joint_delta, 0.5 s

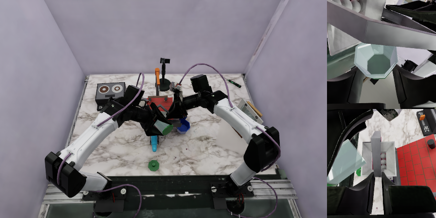R joints 28 94 82 -32 -59 -28, 285 2 249, -8 93 -35, 98 0 -21, 12. L joints -33 79 76 -49 38 -76, 205 23 276, 8 -77 -63, 46 -53 71, 54. Camera -158 45 954, 56 -2 -83, -2 -100 2

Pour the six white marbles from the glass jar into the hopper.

R500500500500500500488 L383457521486247545460
